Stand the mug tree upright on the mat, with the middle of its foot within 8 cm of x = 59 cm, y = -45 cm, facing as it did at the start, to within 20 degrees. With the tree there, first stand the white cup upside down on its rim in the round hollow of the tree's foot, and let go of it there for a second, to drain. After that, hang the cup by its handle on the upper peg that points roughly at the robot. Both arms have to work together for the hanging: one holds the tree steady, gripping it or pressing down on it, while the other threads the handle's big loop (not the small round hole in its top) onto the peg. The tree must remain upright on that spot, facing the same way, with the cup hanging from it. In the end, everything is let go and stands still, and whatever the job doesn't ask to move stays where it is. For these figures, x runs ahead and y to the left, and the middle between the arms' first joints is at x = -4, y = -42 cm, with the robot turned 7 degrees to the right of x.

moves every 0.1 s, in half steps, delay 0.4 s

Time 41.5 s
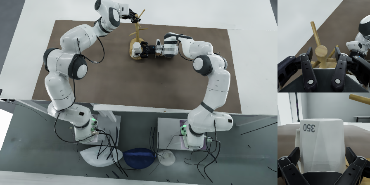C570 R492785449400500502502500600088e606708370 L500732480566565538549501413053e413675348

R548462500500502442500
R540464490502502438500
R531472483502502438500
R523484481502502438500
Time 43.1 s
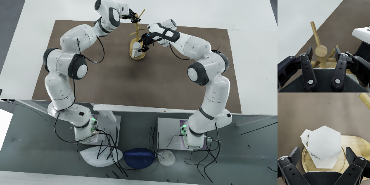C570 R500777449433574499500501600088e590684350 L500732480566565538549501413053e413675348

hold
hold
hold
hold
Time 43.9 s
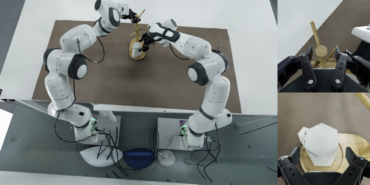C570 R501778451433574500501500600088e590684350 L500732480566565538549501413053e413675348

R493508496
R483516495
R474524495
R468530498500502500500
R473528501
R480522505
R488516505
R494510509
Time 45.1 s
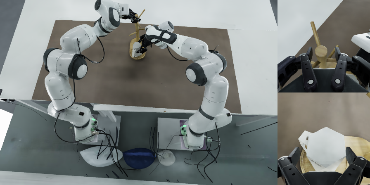C570 R497781449434575501501499600088e588685350 L500732480566565538549501413053e413675348

R494504507499500502460
R494504507499500502460
R494504507499500502460
R497504505
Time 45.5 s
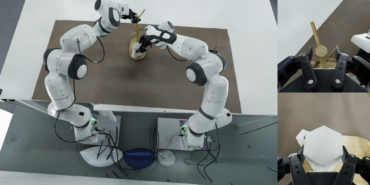C570 R497781449434575501502500600068e588685350 L500732480566565538549501413053e413675348

R499504504
R499504502
R502504501
R502482499494504507490 L497500503
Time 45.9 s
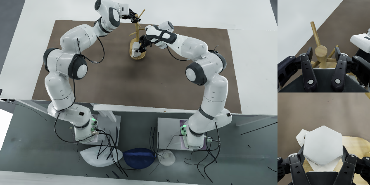C570 R496781450433575501502500600068e588686351 L500732480566565538549501413053e413675348

R503462497486508513490 L496502507
R506446491478512521490 L493504511
R510432484472514528490 L491506512
R514426479469516533490 L493504511
R518426472466518537490 L496502507
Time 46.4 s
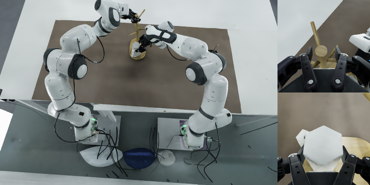C570 R496781450432574501503502600068e588686352 L500732480566565538549501413053e413675349

R519426466464520536490
R521428458464520536490
R523434452462520536490
R524436448462520534490
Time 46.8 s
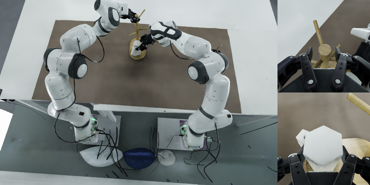C570 R497775451422562497511517598068e592686353 L499733482566565538549501413053e413675349

R526438449462520534490 L498500499500500500460
R525442453462520534490 L498500499500500500460
R524444455462520534490 L500500500500500500460
R524448457462520534490 L500500500500500500463
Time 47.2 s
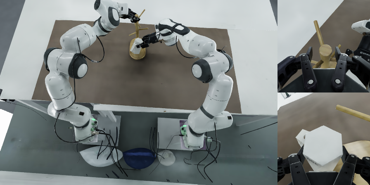C570 R499769450411545497516538591068e597685353 L499733482566565538549501413053e413675350

R523450458464520534490 L500500500500500500475
R523450460464522534490 L500500500500500500475
R523450460464522534490 L500500500500500500475
R523450460462522534490
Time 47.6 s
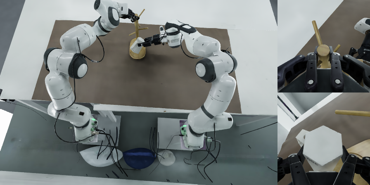C570 R501764448404528500516558580068e601684353 L499733482566565538549501413026e413675350

R525450461462520534490
R526450463464522534490
R526450465465522532490
R525452467465522532490
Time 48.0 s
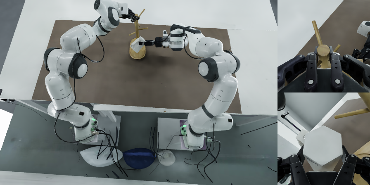C570 R503760447401510507512574566068e605683352 L499733482566565538549501413026e413675350

R524450471465522532490
R523450477465522532490
R522450481465522532490
R522450485465522532490
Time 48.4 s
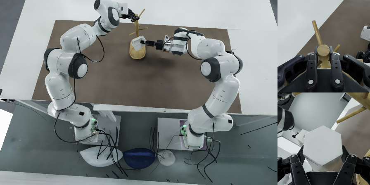C570 R504756446402494518503587549068e607683352 L499733482566565538548501413026e413675350

R521448489465522532490
R521448491465522532490
R521458485476516523490
R521462483478514519490
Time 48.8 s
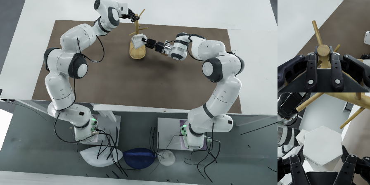C570 R505752447407481531491594532068e608682351 L499733482566565538548501413026e413675350

R522462485479514517490
R522462485479514517490
R521462485481514518490
R521462483481514518490
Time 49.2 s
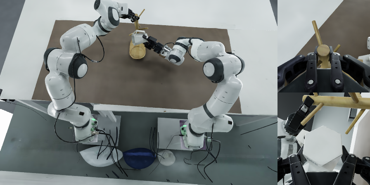C570 R506748450414473543479596518068e608681350 L499733482566565538548501413026e413675350

R521464483481514518490
R522468481484512512490
R520474478492508506490
R521478476498506501490
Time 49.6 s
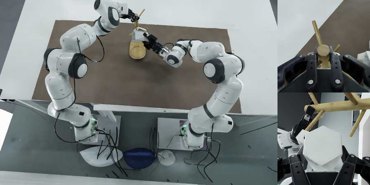C570 R506745452420469551469595508068e608680349 L499733482566565538548501413026e413675350

R521480476
R521482476
R519482476
R515482475
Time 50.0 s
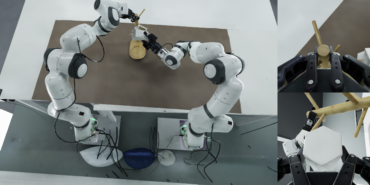C570 R507743452424468556463593503068e608679348 L499733482566565538548501413026e413675350

R510482478
R506482485
R502486492
R501492498
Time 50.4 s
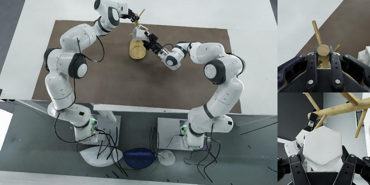C570 R508743451425468558462593503068e608678346 L499733482566565538548501413026e413675350

R501500504
R500504506
R500506508
R497504505
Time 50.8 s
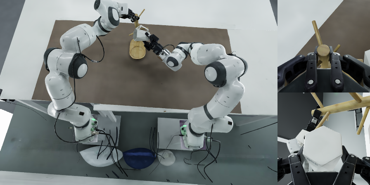C570 R509740448425468558464593504068e607675343 L499733482566565538548501413026e413675350

R495504505
R495504505
R495504505
R495504505
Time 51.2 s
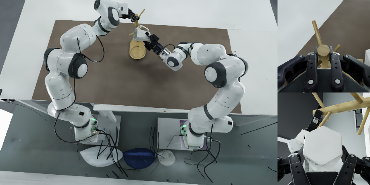C570 R510740449425468558464593504068e607675342 L499733482566565538548501413026e413675350

R495504505
R495504505
R495502505
R497500505
R497498505
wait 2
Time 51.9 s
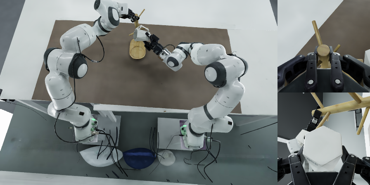C570 R509741449425468558464593504068e607675343 L499733482566565538548501413026e413675350

hold
hold
hold
R500508506502502499490
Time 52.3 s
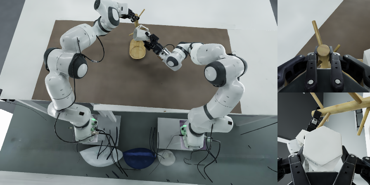C570 R509741450425468558463593504068e607676344 L499733482566565538548501413026e413675350

R498514514506502500490
R498520524508502500490
R494522530508502500490
R491524533506502500490
R487522534
R483518533
R483516535
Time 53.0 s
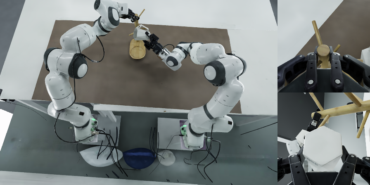C570 R509743452426467559463593506068e607678346 L499733482566565538548501413026e413675350

R482518537
R482520539
R483518533
R484518529
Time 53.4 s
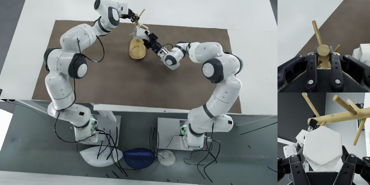C570 R508745457427465559462592508068e607682351 L499733482566565538548501413026e413675350

R486518523
R487516519
R487516517
R488512513
